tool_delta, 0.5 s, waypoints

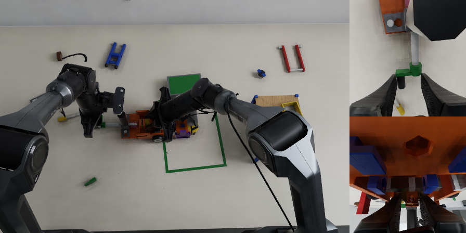R -72 815 344, -69 72 -5, 7 0 -100, 30. L -230 802 345, -5 100 -4, 0 -4 -100, 39. Camera 850, 0 91 41, 100 0 0

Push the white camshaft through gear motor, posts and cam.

R500500500499501500470 L508498498500501499461
